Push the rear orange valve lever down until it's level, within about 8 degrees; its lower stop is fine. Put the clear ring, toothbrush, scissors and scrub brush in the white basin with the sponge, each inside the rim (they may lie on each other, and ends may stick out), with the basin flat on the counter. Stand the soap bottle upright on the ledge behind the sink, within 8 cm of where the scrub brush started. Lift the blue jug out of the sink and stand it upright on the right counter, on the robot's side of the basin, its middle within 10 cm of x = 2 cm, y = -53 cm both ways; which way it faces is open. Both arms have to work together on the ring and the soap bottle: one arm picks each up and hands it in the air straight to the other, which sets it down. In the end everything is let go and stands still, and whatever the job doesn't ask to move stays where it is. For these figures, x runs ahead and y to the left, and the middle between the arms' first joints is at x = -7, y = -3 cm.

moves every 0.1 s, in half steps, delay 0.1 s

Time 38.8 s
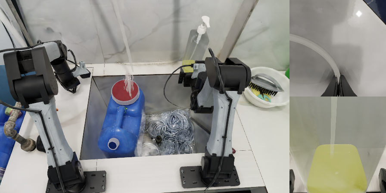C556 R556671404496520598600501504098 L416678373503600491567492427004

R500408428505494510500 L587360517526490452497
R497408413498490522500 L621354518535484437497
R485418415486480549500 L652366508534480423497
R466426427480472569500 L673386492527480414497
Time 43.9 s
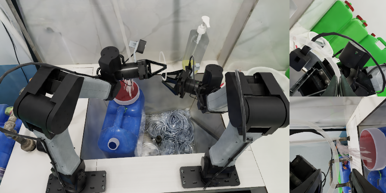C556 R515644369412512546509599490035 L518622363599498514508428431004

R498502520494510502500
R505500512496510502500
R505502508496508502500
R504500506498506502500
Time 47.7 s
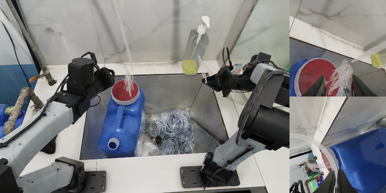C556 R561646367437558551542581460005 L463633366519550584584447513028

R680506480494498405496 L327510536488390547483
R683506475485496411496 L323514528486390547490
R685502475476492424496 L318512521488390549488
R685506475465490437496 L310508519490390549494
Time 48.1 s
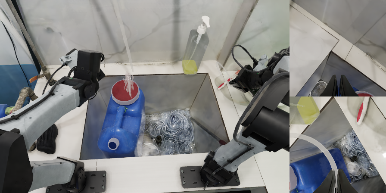C556 R588646363469582549573553457005 L440637371463557574576472559003

R674506480460486453496 L314508513492392550500
R662500483459486463496 L321506508492398550500
R643502487460486473496 L343504505496410544500
R629504492462486479496 L363500505501422540500
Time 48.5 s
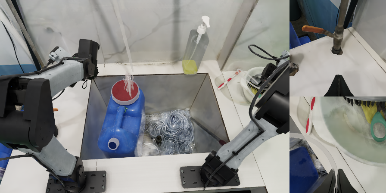C556 R613646359485595527583527452005 L413641373420549536540497592000

R613514495465488483496 L397496506505438535500
R603524496467490485496 L419498506508452529500
R583544495471492488496 L449496506510470521500
R569562495473494486496 L467498505509482515500
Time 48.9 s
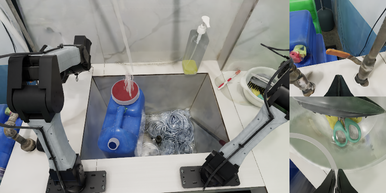C556 R631648358491599506588511454005 L398642374407536508510503599000

R543580493481498490496 L480500502505490510500
R527590494489500493496 L484506503502492506500
R511584493492500499496 L484510501498492506500
R499572488492500503496 L484510503498494506500
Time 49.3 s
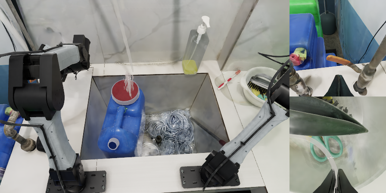C556 R636660358495600500589504455005 L397640374406533506507500600000

R502544494 L486510503498496504500
R500530494 L492506499
R502520498 L496502502
R502518498
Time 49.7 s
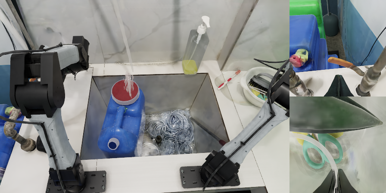C556 R636664357495600499590504456005 L395642374405532504505502600000

R502516498
R502516498
R502516498498502502518
R500516498498502504518
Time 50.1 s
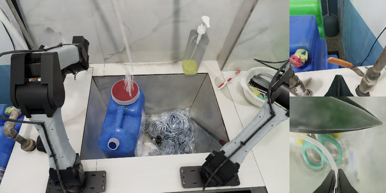C556 R636664357495600499590504456007 L395642374405532504505501600000

R500512498498502502512
R500506498
hold
hold
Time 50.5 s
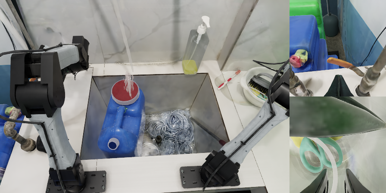C556 R636666357494600498590504456021 L395642374405532504505502600000

hold
hold
hold
R502496500
R502496500
R502496500
R500496502
R500496502
R500496502
R500496502
hold
R500496502
R500496502
hold
R500496502
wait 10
R502472500 L468510499
R502444500 L436520501
R502410506506502495500 L413534485486500499500
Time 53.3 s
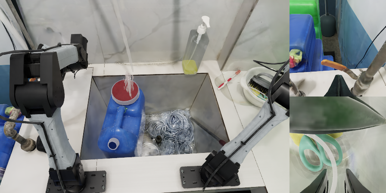C556 R636665356493600497589504455021 L392641377405531506504493600000

R503392512511504491500 L410540475474502498500
R489404515515508485500 L440546477472506498500
R482416521524512476500 L466556479472508498500
R460442525526516474500 L494568479472508496500
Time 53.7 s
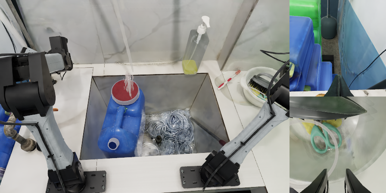C556 R636651357498600501588502453021 L377645376405530504501491600000

R436468525524516476500 L504572476476506494500
R415494531522520480500 L506566474482504495500
R407506533519524484500 L506562476486504497500
R390514545517530489500 L506568476486504495500
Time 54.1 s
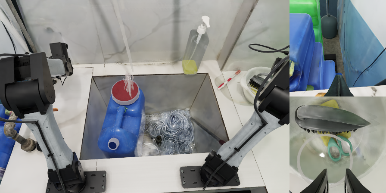C556 R627645364516597518585496447021 L376651375405530505504495600000

R379518554517534493500 L506574474482502495500
R379532558517536493506 L506574474484502495500
R389540555519536493506 L506572476486502495500
R410544543517534491511 L506558476486502495500
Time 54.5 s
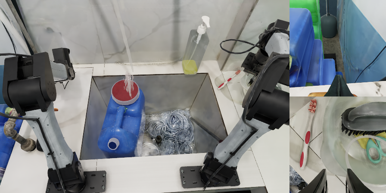C556 R607648375525593527579497438025 L376657375405530505504496600000

R427544532515532491508 L506546478486502495500
R448534520511528491505 L506536480486502495500
R463528513509524491500 L506534480486502495500
R484518503505518492500 L518506481488502495500
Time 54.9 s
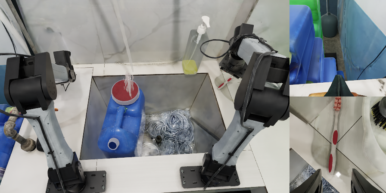C556 R594654383532589532571500430035 L376659374405530505504496600000

R495516494500512494500 L532478480488502495500
R501512492498508496500 L555426484489520489500
R501512492496504498500 L575372496497536484500
R498510494 L589350493496562474500
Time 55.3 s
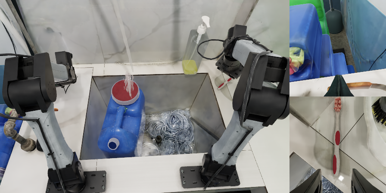C556 R593655383536588532567500426035 L382654370407537506510510599000

R498510494 L594362483489580465500
R496510496 L599398466475596460500
R496510496 L607424462467606459500
R498508498 L614438457469608459500
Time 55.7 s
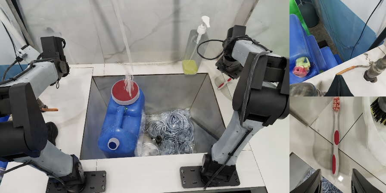C556 R592655383536588532566500425035 L393634365421552533543510590000

R500508498 L614440453475608462500
R500506498 L608440458485598465500
R500506498 L601430470494590469500
R500506498 L586432483502574476540
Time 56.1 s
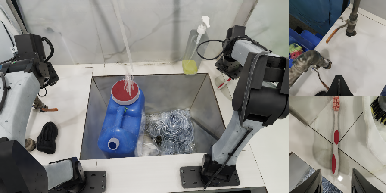C556 R592655383537588532566499425035 L408626352460576551584509554000

R500504500 L573440486504562480540
R500504500 L553454494507542489540
R500504500 L534462501511528493540
R500504500 L522468502510516497540
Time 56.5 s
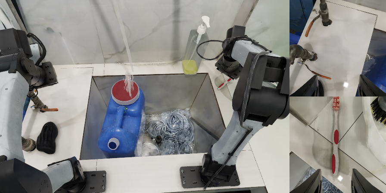C556 R592655383537588532566499425035 L415623350478580556594502534067

R500504500 L514470499510510499531
L512470499510506501515
L510470499510504501506
L508474499508504501500
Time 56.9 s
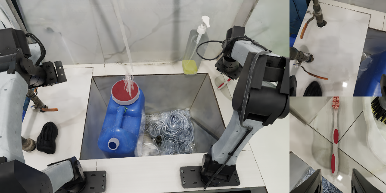C556 R592656383536588531566499425035 L416621350480579558595501531097

L506484498
L504496500
hold
hold
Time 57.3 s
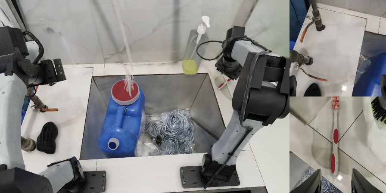C556 R592656383536588531566499425035 L417619350481578560595500530098

hold
R505520506
R511542511502502500500
R517572515
R519596512
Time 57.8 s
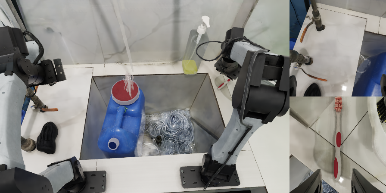C556 R593659385537587533566500425035 L417619350481578560595500530098

R519594508
R520586502
R518562499
R514548501
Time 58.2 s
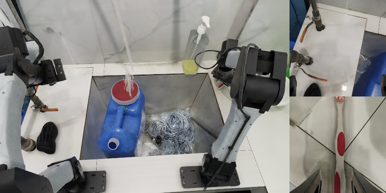C556 R595675388537587531565499424035 L417619350481578560595500530098

R510528499
R506514496
R504506496
R504504498
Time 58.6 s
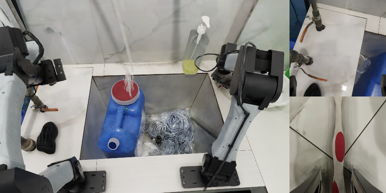C556 R596678388537588531565499424035 L417619350481578560595500530098

R504504498
R504504496
R502504496
hold
R498502498498500500465
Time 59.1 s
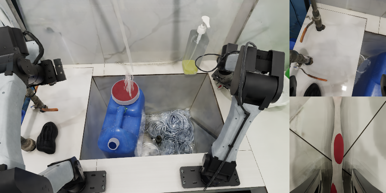C556 R597678388537587531566499425035 L417619350481578560595500530098

R498502498498500500465
R500502496498500500487
R500502498498500500488
R500502498498500500488
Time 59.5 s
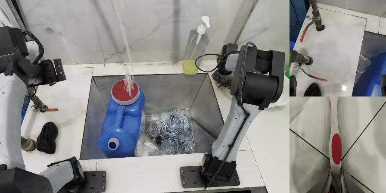C556 R597678388537587532566500425013 L417619350481578560595500530098

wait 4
R493472493
R487444487
R476392494504514504490
R471346512516528505490
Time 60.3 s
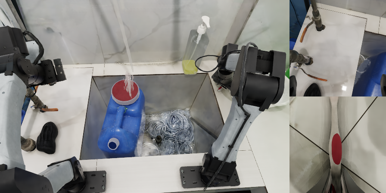C556 R595677381534591522565494425013 L417619350481578560595500530098

R483320541532544503490
R494316554540552499490
R519342534536562499490
R537370513532568499490
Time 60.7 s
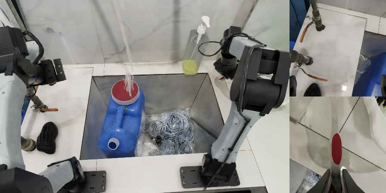C556 R592656384535592519549500413013 L417619350481578560595500530098

R569388491528584500490
R594398477526598504490
R619426471521608510490
R623460470515610515490
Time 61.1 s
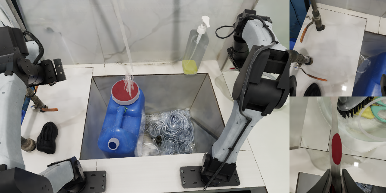C556 R604642379537593508508506400013 L417619350481578560595500530098

R604496478512600521490
R583514491514590525490
R556532502514572523490
R537544511515560519490
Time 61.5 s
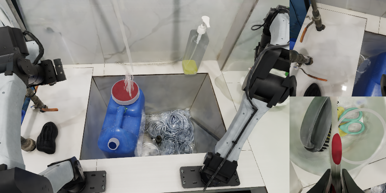C556 R620646373524597492461503408013 L417619350481578560595500530098

R517562511513542511490
R505570510509528507490
R496566504506516502490
R494552500502510502490
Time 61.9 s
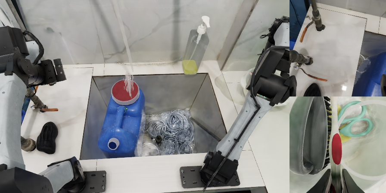C556 R623657374518598493447503415013 L417619350481578560595500530098

R498524500502508500490
R502502502502506498490
R504494504502506496490
R502494502502506496490
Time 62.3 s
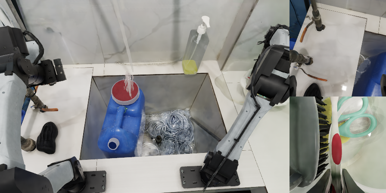C556 R622662374516598492446502416013 L417619350481578560595500530098

R502494502502506496490
R502494502502506496490
R502494502502504496514
R502494502502504496511
R502494500500502498509
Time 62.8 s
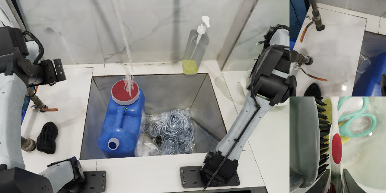C556 R622663374516598493444503417019 L417619350481578560595500530098

R502490500
R502490502
R504490502
R504490502
R504490502
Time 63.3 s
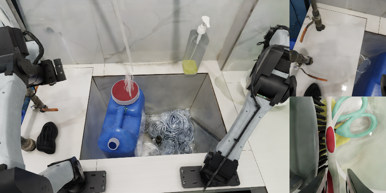C556 R622663374516598492443503418024 L417619350481578560595500530098

R504490504
R504492504
R502494504
hold
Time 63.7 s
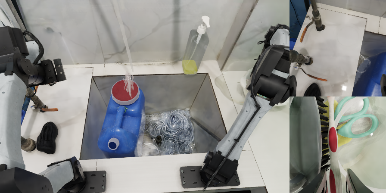C556 R622662374517598493443504418024 L417619350481578560595500530098

hold
R498470500
R494440502
R482420505514486501500
R469418506524474506500
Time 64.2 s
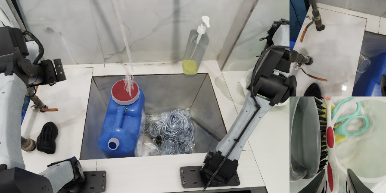C556 R622656373517598492443503418024 L417619350481578560595500530098

R432432493531456513500
R405446488539444517500
R373472478542434523500
R355492476542426527500
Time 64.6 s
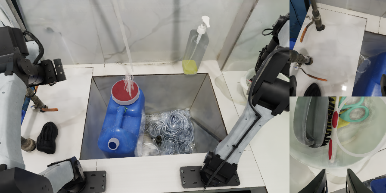C556 R615644372516598513458519411024 L417619350481578560595500530098

R332508474544420530500
R318516473548416530500
R306518466548416530500
R302518464550418530500
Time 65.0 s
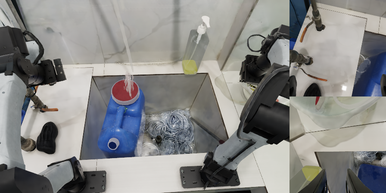C556 R593644367498592539488539409024 L417619350481578560595500530098

R303520460548420528515
R303522454546424528515
R306522448542426527520
R308522442540428527513
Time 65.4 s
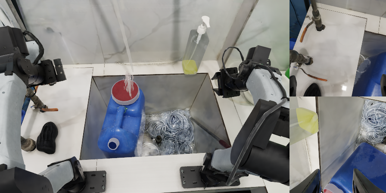C556 R561647361469576558519564426045 L417619350481578560595500530098

R313524435538430527514
R315528427534432527508
R320530419530434526500
R326532414524436526500
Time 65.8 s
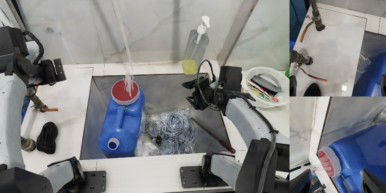C556 R532649354442556559536583457059 L417619350481578560595500530098

R337536411518442526500
R347540409514446521500
R374544418507456517500
R401554428499466510500
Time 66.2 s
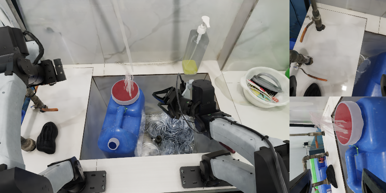C556 R507649344420537548535593487059 L417619350481578560595500530098

R432552444496476504500
R450548452494482502500
R475538466494490500500
R492534473490494497500
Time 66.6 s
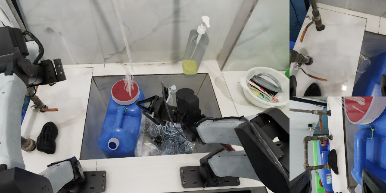C556 R493652338412530537531595497059 L417619350481578560595500530098

R502530478490496495500
R502526478492496497500
R502526478492496497500
R502524478492496497500
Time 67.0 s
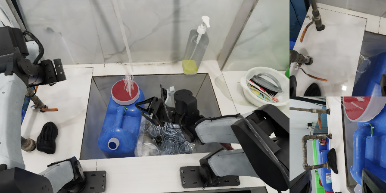C556 R494653337413531537532595496059 L417619350481578560595500530098

R501520482494496498500
R499510490
R498506494
hold
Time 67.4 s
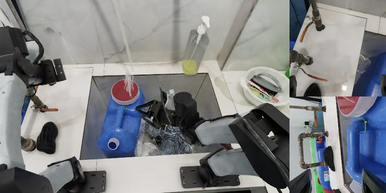C556 R494656335413534536533594493059 L417619350481578560595500530098

hold
hold
R489512507
R479522514498498500500
R469552516
